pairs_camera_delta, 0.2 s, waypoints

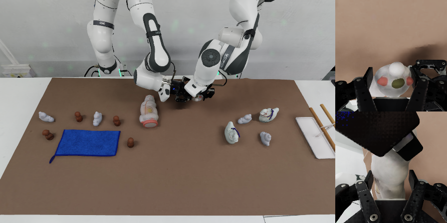R 151 -104 1056, 90 19 40, -33 89 31, 64. L 156 -70 997, 0 37 93, -100 -7 3, 65. Camera 875, 2 -60 -80

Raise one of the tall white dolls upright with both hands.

R: position x=-6 y=-19 z=-29 rotation rx=-11.1 ry=+0.1 rz=-1.0 grip=-40 | L: position x=-15 y=-33 z=-36 rotation rx=-13.9 ry=-1.3 rz=-0.5 grip=-40
